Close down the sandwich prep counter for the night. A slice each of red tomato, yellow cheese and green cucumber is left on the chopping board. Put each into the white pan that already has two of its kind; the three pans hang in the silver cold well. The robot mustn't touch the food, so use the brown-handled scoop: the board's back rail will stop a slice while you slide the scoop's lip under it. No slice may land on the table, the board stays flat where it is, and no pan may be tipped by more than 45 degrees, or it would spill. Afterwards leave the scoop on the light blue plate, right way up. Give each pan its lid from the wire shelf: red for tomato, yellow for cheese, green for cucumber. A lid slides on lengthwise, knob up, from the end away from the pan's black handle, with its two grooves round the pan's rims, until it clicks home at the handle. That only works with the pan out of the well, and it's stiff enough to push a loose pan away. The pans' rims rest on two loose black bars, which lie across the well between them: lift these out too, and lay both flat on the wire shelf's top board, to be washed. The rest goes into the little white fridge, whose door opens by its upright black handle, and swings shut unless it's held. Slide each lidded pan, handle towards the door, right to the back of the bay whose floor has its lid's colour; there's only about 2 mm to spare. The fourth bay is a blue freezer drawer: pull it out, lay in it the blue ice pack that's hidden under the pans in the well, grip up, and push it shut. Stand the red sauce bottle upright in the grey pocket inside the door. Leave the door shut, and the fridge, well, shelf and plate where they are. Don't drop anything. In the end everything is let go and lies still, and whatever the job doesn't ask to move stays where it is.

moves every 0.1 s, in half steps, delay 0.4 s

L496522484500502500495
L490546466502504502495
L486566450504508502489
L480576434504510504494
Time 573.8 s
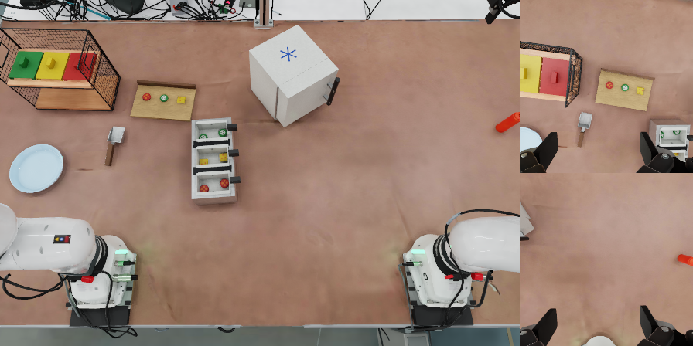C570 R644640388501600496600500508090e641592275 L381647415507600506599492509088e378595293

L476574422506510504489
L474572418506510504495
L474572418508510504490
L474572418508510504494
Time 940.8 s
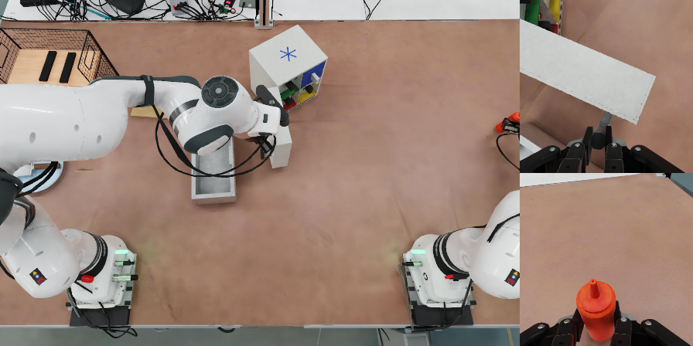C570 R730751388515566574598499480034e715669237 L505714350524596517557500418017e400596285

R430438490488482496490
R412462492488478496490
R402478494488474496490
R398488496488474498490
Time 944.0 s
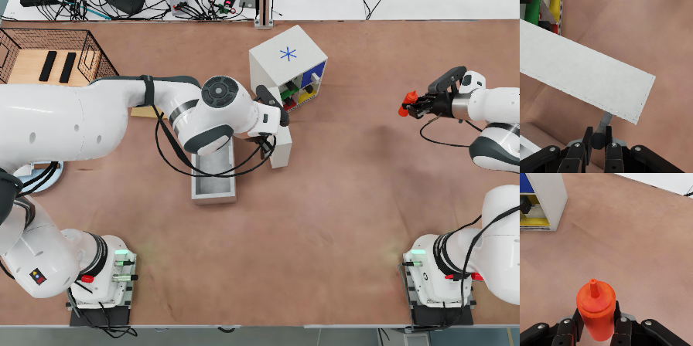C570 R626729394459575552578500563034e716641275 L505714350524596517557500418017e400596285

R406492504502468498490
R406490504502466500490
R404490502502466500490
R402488500504466502490
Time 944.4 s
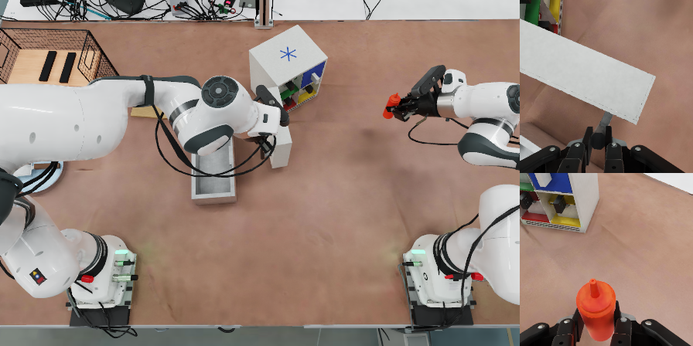C570 R612729391452576544567500574034e715641284 L505714350524596517557500418017e400596285

R400486498504464504490
R398488494504464506490
R398488490504462508490
R398488488504462508490
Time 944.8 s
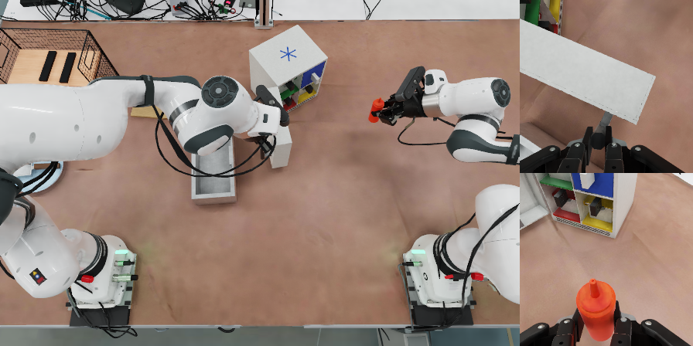C570 R598729387446577535553498585034e713642292 L505714350524596517557500418017e400596285

R398488486504462508490
R400488484504462508490
R398490484504462508490
R398490482504462508490
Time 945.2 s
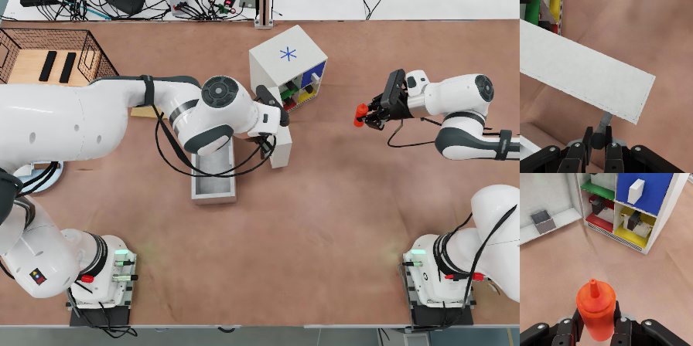C570 R585729382440576526536497593034e711646301 L505714350524596517557500418017e400596285

R396490482504462508490
R396490484504464510490
R394492486504464510490
R392494490506466510490
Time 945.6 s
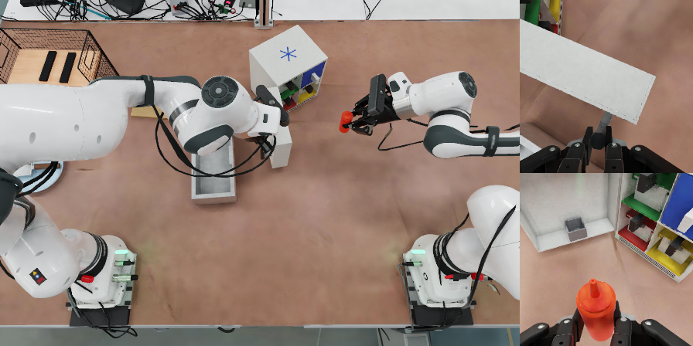C570 R571729375435575515517495598034e709652309 L505714350524596517557500418017e400596285

R390496494508466512490
R386500502510470512490
R386506508510472514490
R384510516512474516490
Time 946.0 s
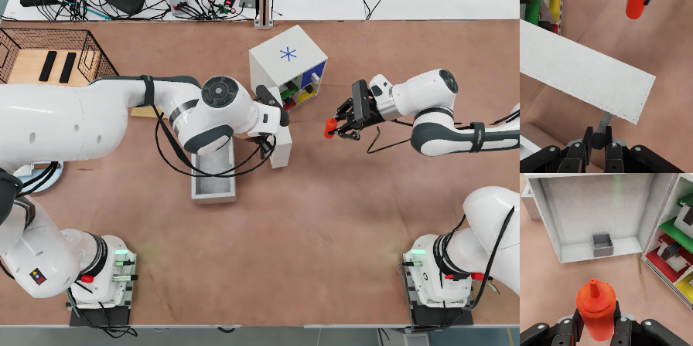C570 R558729369432573504497492600034e705657318 L505714350524596517557500418017e400596285

R384512522516478518490e414530578
R410508526512486516490e430514558
R418508526514488514490
R428504528514490512490
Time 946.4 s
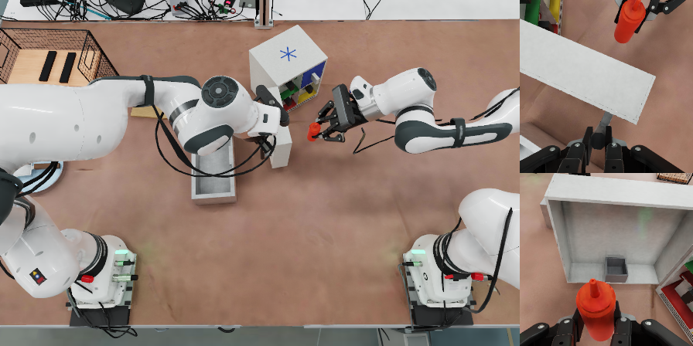C570 R544729366429570497482486597034e697663328 L505714350524596517557500418017e400596285

R432502528514490514490
R442500526512494512490
R446502522510494512490e450496530
R450502518510496510490e452490528
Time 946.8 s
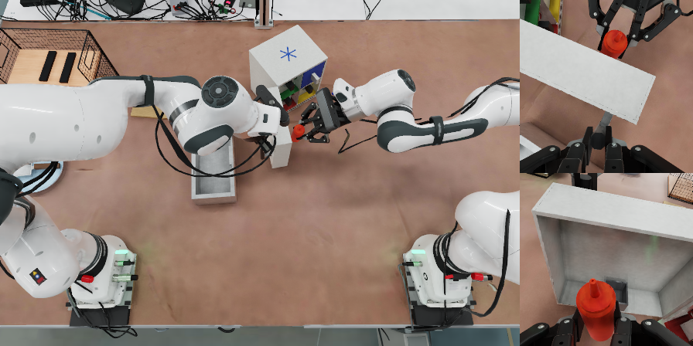C570 R532731366425566493473480594034e688667336 L505714350524596517557500418017e400596285

R454502516510496508490
R458502516508498506490
R462500516508498504490
R464500518510498504490
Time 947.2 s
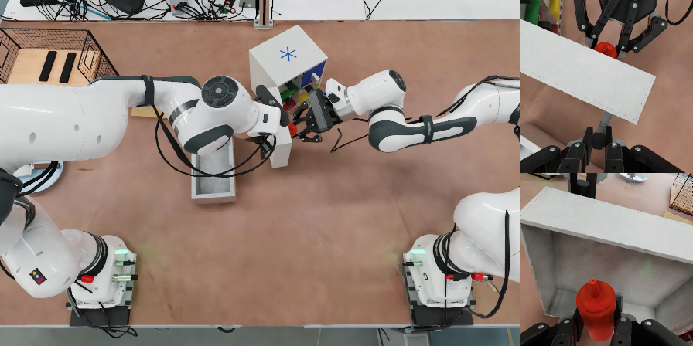C570 R526731367423564493470475592034e683668340 L505714350524596517557500418017e400596285

R464500516510498504490e458474520
R466500516510498504490e458472518
R472500518510500502490
R480500520508500500490
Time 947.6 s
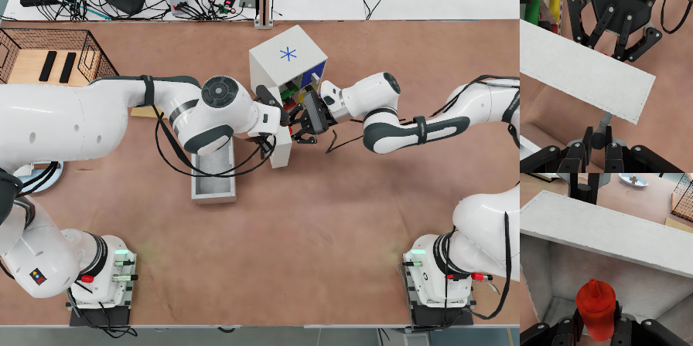C570 R522732366422562492469473591034e680668342 L505714350524596517557500418017e400596285

R484498522508502500490
R488498524508502500490
R488498522508502500490
R490500520508500498490
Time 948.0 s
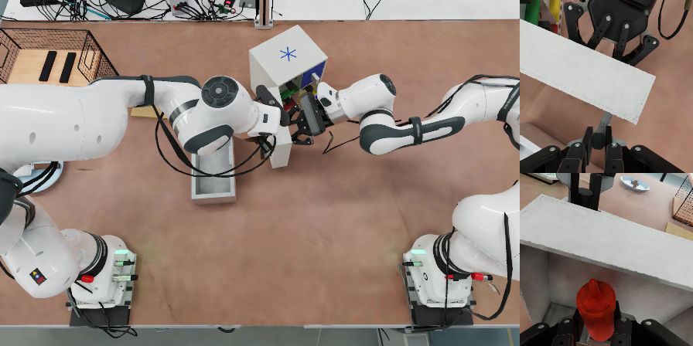C570 R519732365421561491468472590034e678669343 L505714350524596517557500418017e400596285

R494500514506500498490
R496500508
hold
R504502498
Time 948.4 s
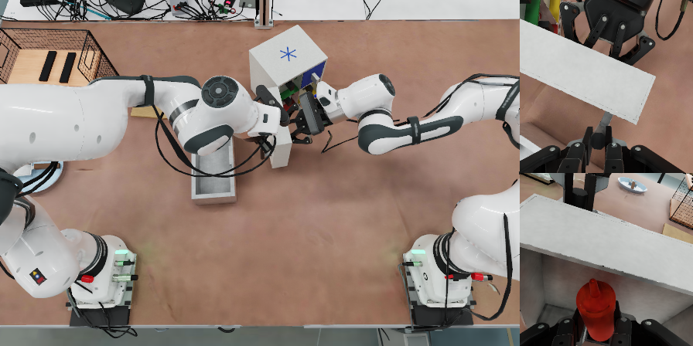C570 R518732367421560493468470590034e676668343 L505714350524596517557500418017e400596285

R504500496
R502500496
R502498496
R502496496
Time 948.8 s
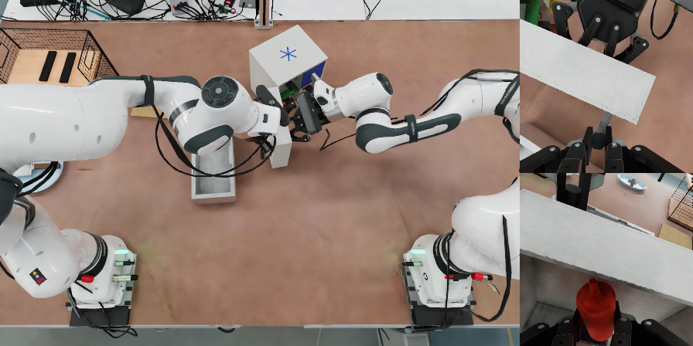C570 R517732369422562495468467588034e674664344 L505714350524596517557500418017e400596285

R502496496
R502496496
R502496496
R502496496
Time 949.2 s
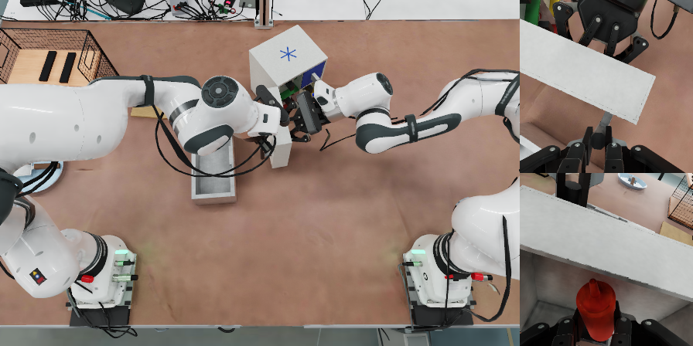C570 R517732369422562494468467589034e674664344 L505714350524596517557500418017e400596285

R498500496500500502490
R494502494502498502490
R492502496
R492502496
R494508498
R494514498
R492518498
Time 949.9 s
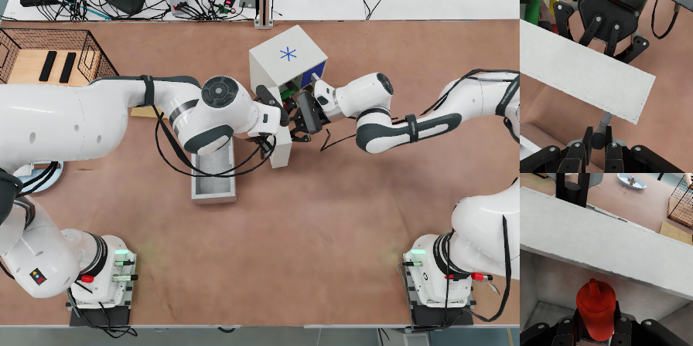C570 R517732369422562494468468589034e674664344 L505714350524596517557500418017e400596285

R492522498
R490522498
R488522498
R486518498506498502490
R486516498506498502490
